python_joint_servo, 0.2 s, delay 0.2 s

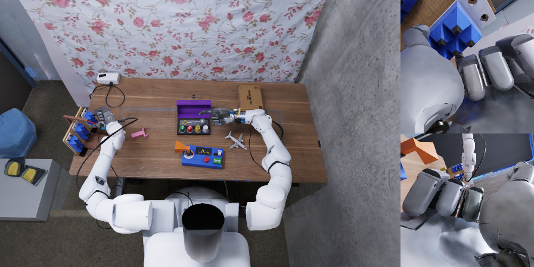R joints -3 -32 -61 -45 66 -17 73, 557 -38 259, -54 73 42, -30 -64 71, 67, tips -67 -126 230, -65 -207 232, -21 -142 134, -1 -145 130, 17 -145 120. L joints 38 48 25 -78 122 -10 -36, 602 624 118, -2 100 -2, 100 2 -1, 51, tips -81 138 217, -83 204 217, -35 150 115, -16 152 116, 7 158 113. Camera -142 16 1306, 49 -2 -87, 0 -100 2
right.servo_j([-0.057, -0.551, -1.066, -0.787, 1.156, -0.298, 1.274])
right.gripper.move(0.067)
right.move_thumb(-0.067, -0.126, 0.230)
right.move_index(-0.065, -0.207, 0.232)
right.move_middle(-0.021, -0.142, 0.134)
right.move_ring(-0.001, -0.145, 0.130)
right.move_little(0.017, -0.145, 0.120)
left.servo_j([0.659, 0.837, 0.438, -1.362, 2.133, -0.174, -0.625])
left.gripper.move(0.051)
left.move_thumb(-0.081, 0.138, 0.217)
left.move_index(-0.083, 0.204, 0.217)
left.move_middle(-0.035, 0.150, 0.115)
left.move_ring(-0.016, 0.152, 0.116)
left.move_little(0.007, 0.158, 0.113)

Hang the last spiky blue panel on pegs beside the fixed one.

right.gripper.move(0.070)
right.move_index(-0.065, -0.206, 0.232)
right.move_little(0.017, -0.146, 0.120)
left.servo_j([0.646, 0.838, 0.439, -1.323, 2.138, -0.165, -0.593])
left.gripper.move(0.024)
